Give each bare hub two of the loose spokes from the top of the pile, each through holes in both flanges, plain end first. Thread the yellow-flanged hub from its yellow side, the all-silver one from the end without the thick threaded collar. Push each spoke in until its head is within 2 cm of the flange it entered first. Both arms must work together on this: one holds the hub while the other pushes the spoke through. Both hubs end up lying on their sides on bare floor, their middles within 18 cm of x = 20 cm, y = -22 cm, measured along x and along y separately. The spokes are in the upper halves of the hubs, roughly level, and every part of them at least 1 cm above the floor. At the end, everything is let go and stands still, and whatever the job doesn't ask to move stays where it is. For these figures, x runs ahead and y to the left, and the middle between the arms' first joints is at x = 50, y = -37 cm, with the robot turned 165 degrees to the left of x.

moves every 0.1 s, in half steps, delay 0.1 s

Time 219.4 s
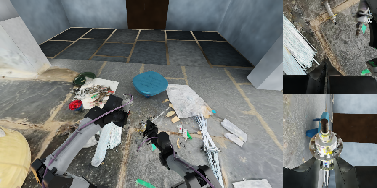C545 R505672352441514579494401513022 L470657344538580546584491446000

R515468518497500483490 L453554558483478508500
R514468520496500484490 L455550556484478507500
R515474521493500482490 L453554558484476510500
R515478521490500482490 L452558559484472510500
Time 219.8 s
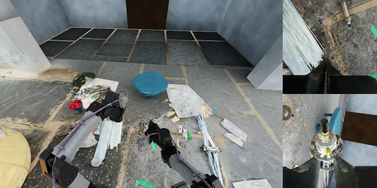C545 R510675352445530578483405524022 L462662352531584545589490456000

R515474521493502482490 L452558559484472510500
R514472523493502482490 L447564558483470511500
R517474523492504480490 L446566559483468511500
R515476524492506483490 L449566556484468510500
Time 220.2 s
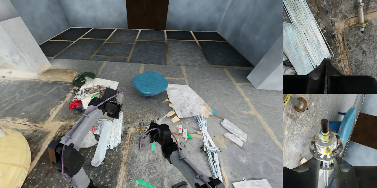C545 R512679352450546573472411536022 L455668361523588543594491468000

R515478524492506483490 L449570554483466511500
R515486524489506483490 L449574554483466511500
R514494526489506483490 L450574552483468511500
R514502526485506482490 L452582548483468511500
